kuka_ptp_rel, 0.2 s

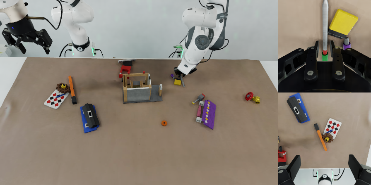R joints 7 -3 -8 -90 -1 83 1, 517 -412 371, -8 -1 -100, -1 -100 1, 88. L joints -13 -12 -11 -153 -11 126 -19, 307 270 21, -28 -3 -96, 11 -99 0, 28. Camera 1073 -34 853, -60 3 -80, 2 100 3

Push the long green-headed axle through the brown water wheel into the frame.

L: PTP_REL {A1 -0.04, A2 0.09, A3 -0.03, A4 -0.15, A5 -0.05, A6 0.24, A7 -0.01}
L: GRIP(28.0)
